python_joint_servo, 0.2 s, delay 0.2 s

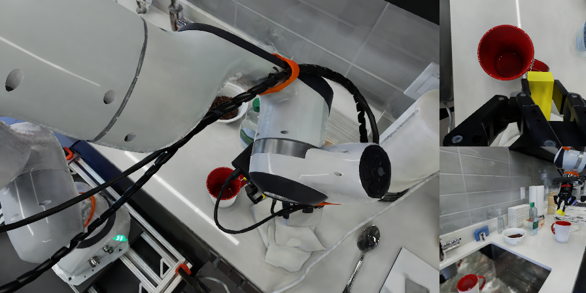R joints -21 -3 -27 -137 18 114 35, 319 -246 178, 2 44 -90, 100 -6 -1, 30. Camera 82 -335 822, 34 29 -90, 66 -75 1
arm.servo_j([-0.362, -0.050, -0.470, -2.392, 0.321, 1.995, 0.609])
arm.gripper.move(0.030)

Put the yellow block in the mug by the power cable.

arm.servo_j([-0.398, 0.011, -0.549, -2.348, 0.444, 1.701, 0.442])
arm.gripper.move(0.000)
